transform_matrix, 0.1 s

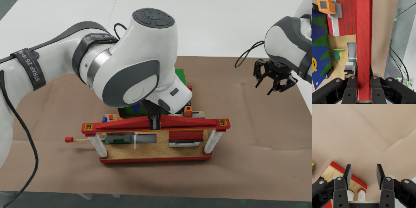R 477 -387 264, 0 0 -100, -72 -70 0, 45. L 299 6 300, 0 0 -100, -100 -7 0, 17. Camera -2 -10 827, 57 2 -82, 4 -100 0
right matrix: 0.697 -0.717 -0.002 0.477 -0.717 -0.697 -0.004 -0.387 0.002 0.004 -1.000 0.264; gripper: 0.045
left matrix: 0.069 -0.998 0.003 0.299 -0.998 -0.069 0.004 0.006 -0.004 -0.004 -1.000 0.300; gripper: 0.017

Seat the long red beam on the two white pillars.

left matrix: 0.069 -0.998 0.013 0.298 -0.998 -0.069 0.002 0.008 -0.001 -0.013 -1.000 0.297; gripper: 0.000
